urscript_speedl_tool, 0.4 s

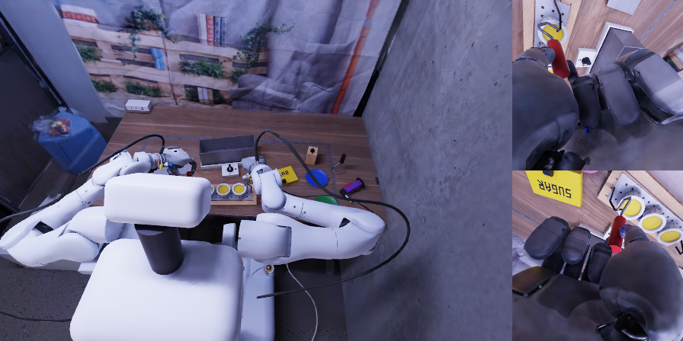R -43 901 647, -7 99 7, -13 6 -99, 17, tips -46 -151 237, -44 -175 237, -19 -135 144, 4 -133 147, 21 -137 140. L -282 900 650, -6 100 7, 41 -4 91, 15, tips -77 155 214, -79 181 216, -35 142 114, -14 141 109, 7 145 107. Camera 1100, 0 80 60, 100 0 0

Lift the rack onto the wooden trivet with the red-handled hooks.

speedl(in_tool([0.001, 0.001, -0.002, 0.01, 0.00, 0.00]), a=5) # right
rq_move(232) # right
set_thumb([0.000, 0.000, 0.000]) # right
set_index([0.000, 0.000, 0.000]) # right
set_middle([0.000, 0.000, 0.000]) # right
set_ring([0.000, 0.000, 0.000]) # right
set_little([0.000, 0.000, 0.000]) # right
speedl(in_tool([0.232, 0.042, 0.056, 0.01, 0.01, -0.03]), a=5) # left
rq_move(231) # left
set_thumb([0.000, 0.000, 0.000]) # left
set_index([0.000, 0.000, 0.000]) # left
set_middle([0.000, 0.000, 0.000]) # left
set_ring([0.000, 0.000, 0.000]) # left
set_little([0.000, 0.000, 0.000]) # left
